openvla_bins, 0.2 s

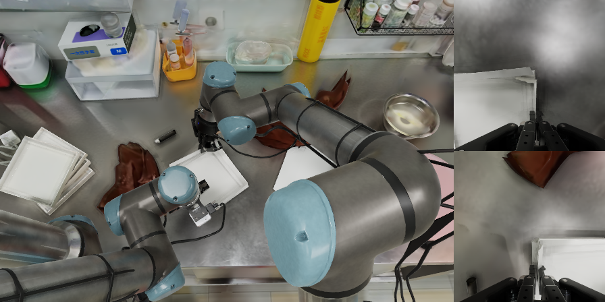R -73 -10 1016, -19 55 81, 57 74 -37, 7. L -108 139 956, -4 24 97, -83 53 -17, 3. Camera 942, 1 -45 -89

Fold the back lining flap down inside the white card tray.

133 134 125 129 128 128 66 128 128 128 128 128 128 0
